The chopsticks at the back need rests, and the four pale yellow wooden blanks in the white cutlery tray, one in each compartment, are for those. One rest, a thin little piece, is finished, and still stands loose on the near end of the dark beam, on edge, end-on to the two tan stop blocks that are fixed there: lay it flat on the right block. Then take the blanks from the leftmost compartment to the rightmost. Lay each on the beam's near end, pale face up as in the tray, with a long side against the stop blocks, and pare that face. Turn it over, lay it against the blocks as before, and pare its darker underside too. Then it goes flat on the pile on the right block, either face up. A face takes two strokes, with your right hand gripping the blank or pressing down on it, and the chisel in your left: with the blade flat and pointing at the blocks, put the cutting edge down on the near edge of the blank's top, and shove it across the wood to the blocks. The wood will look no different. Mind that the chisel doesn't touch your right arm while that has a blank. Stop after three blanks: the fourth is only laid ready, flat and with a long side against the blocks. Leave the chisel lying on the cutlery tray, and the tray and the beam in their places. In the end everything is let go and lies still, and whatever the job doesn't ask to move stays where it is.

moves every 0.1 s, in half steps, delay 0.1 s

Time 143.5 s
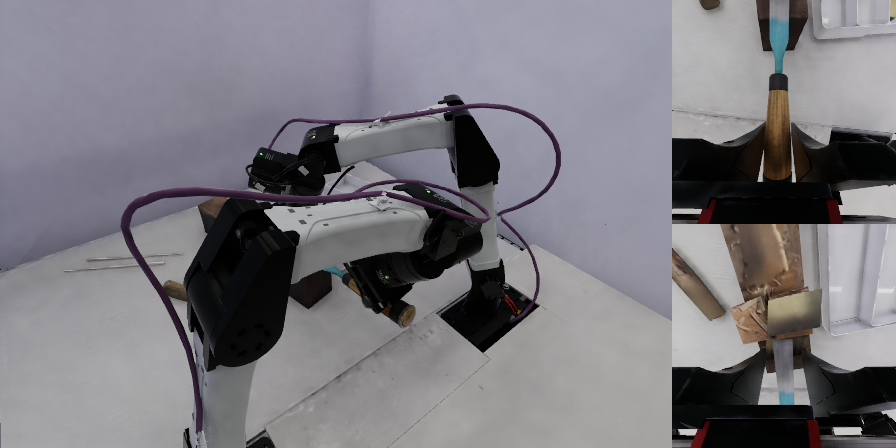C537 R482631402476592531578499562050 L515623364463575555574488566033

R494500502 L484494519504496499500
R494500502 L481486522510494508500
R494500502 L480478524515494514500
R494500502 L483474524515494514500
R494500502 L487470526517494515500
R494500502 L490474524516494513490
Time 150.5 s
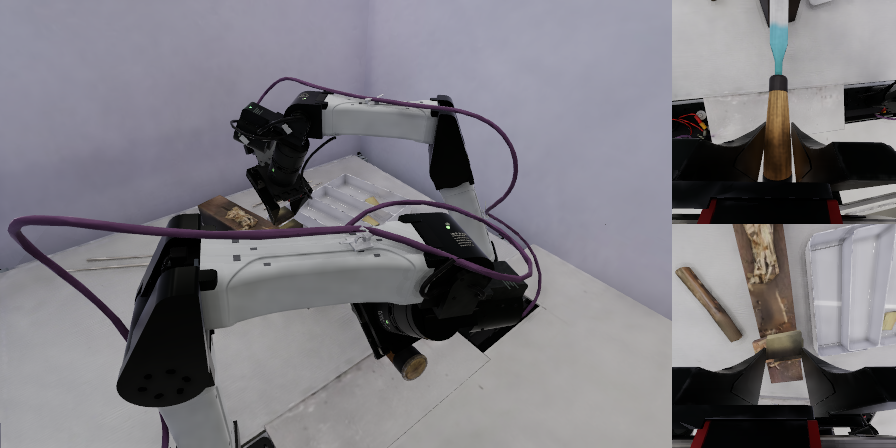C537 R470617416468588535577502564050 L516615339476573564587487547033

R538502474490500482490
R538502474490500482490
R538502474490500482490
R536504475491500484490
R536506478491500484490
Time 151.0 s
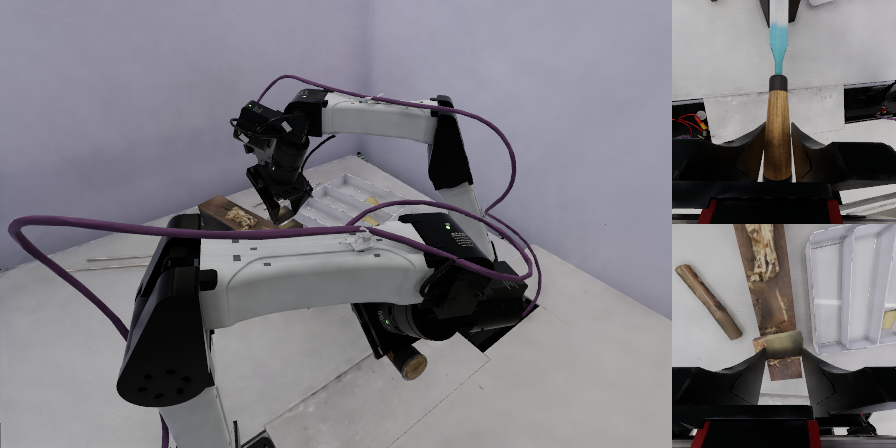C537 R471616416469589534576502564050 L516615339476573564587487547033

R532510483493502486490
R528506488495502489490
R519504492497502492490
R511502495
R505500497
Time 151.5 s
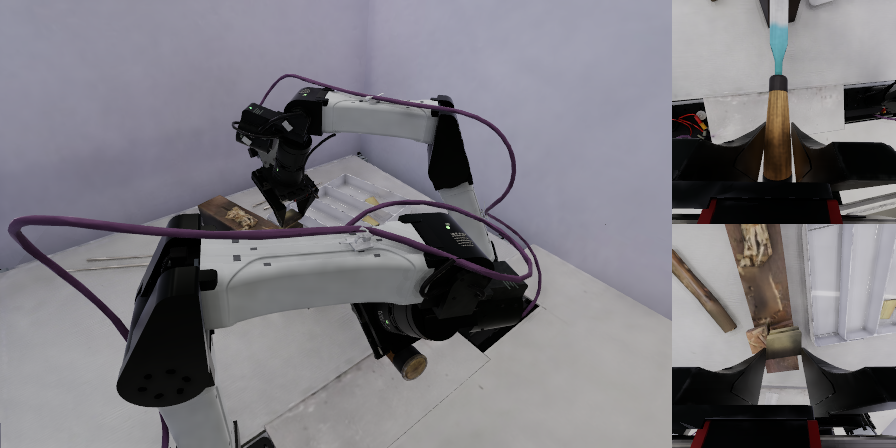C537 R475617414475592531577500564050 L516615339476573564587487547033

hold
hold
R497498499
R496498501
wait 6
R494502502
R491506501502500503490
R489512502
R489520502501500504490
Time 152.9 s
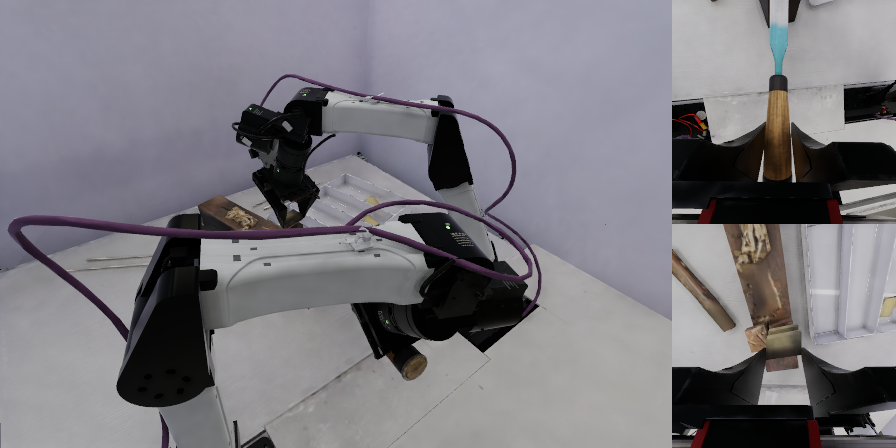C537 R475617413475592531577500564050 L516615339476573564587487547033

R499526503
R510530500499500496490
R513518501501500497528
R510504500502500499528
R512500499502500499524
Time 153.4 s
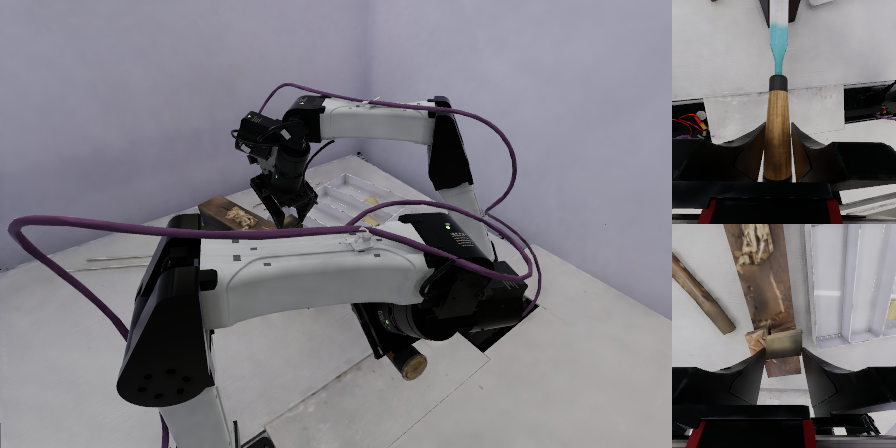C537 R474621413475592530577500564063 L516615339476573564587487547033

R512492499
R523474494507502503500
R534458489509504503500
R543444485513504505500
R552430484515504507500
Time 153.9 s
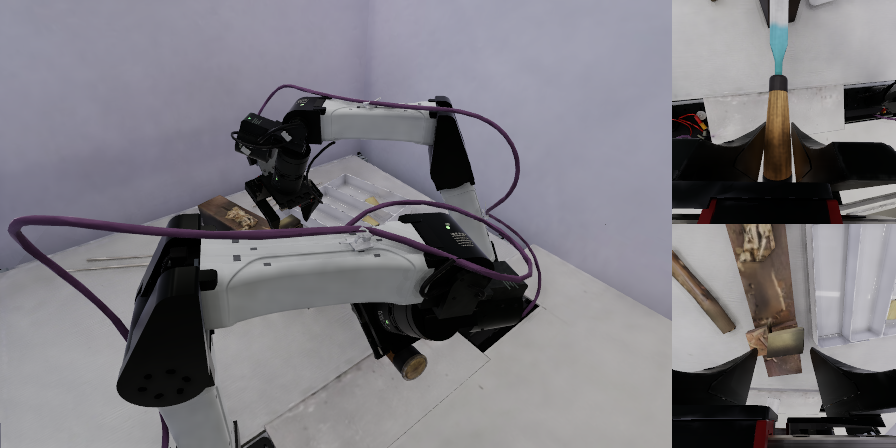C537 R474621412474592531577500564076 L516615339476573564587487547033

R559444501512516504500
R561460518508528502500
R585486556504560495500
R607502584499586491500
R622516620498610494500
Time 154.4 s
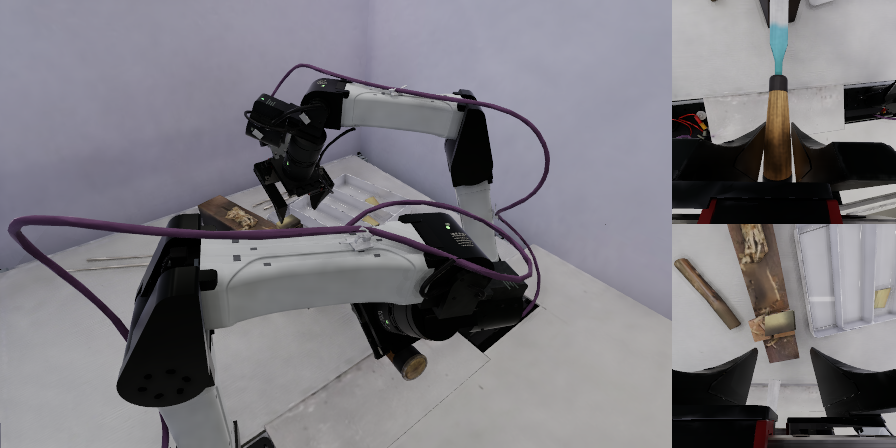C537 R480611411473588538583502555076 L516615339476573564587487547033

R630520646498626501500
R630548656502632506500
R626572654502632511500
R629598649501630509500
R624608648501630509500
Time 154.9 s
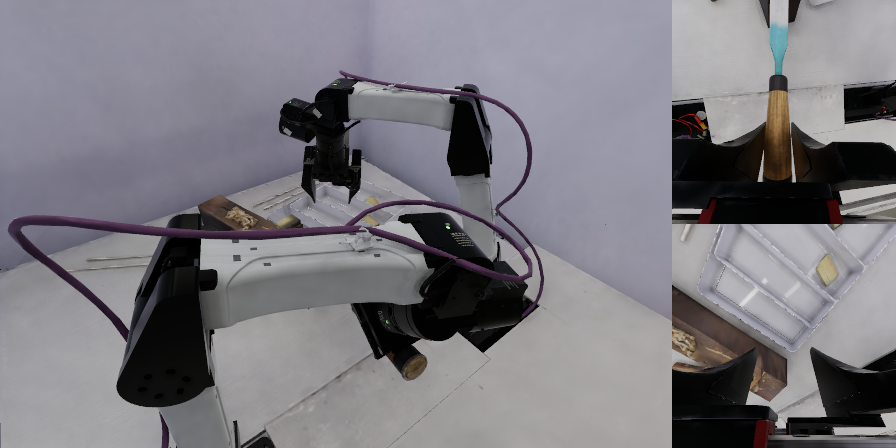C537 R501620437505590543599502485076 L516615339476573564587487547033

R615606635502618506494
R609610619500604500494
R589594580494574492495
R575570548494548487500
R551536521495526489500
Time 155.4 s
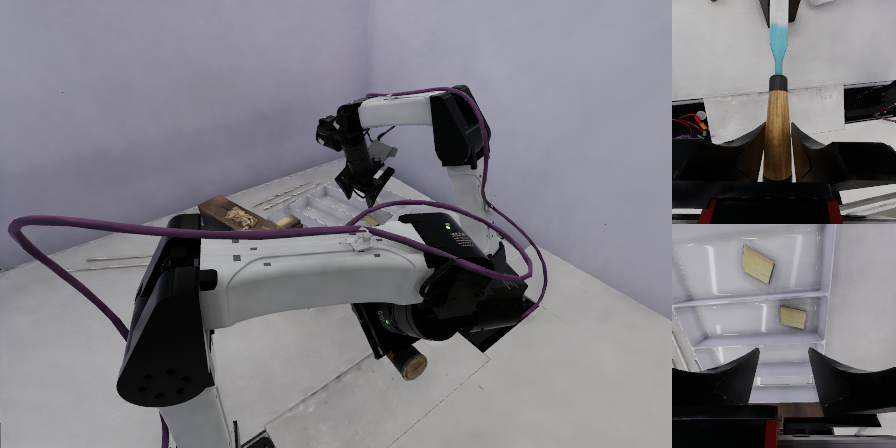C537 R519638461527591532570504428071 L516615339476573564587487547033

R535516505497512492500
R529510500497508492500
R526510499497506492500
R527510496497506492500
R527510496496504491500
